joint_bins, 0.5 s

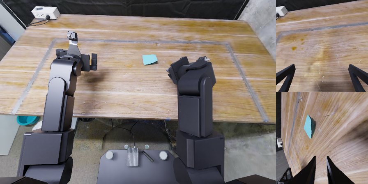R joints -12 -8 8 -112 -24 -61 73, 548 -112 86, 63 33 -70, -54 -47 -70, 19. L joints 10 -10 0 101 2 -1 -53, 617 266 95, 85 8 -51, 0 -99 -15, 99. Torso joints 32. Base. Camera 217 27 492, 49 -1 -87, 1 -100 2

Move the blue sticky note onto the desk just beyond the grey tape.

128 128 128 128 128 128 128 51 128 128 128 128 128 128 128 253 128 147 128 128
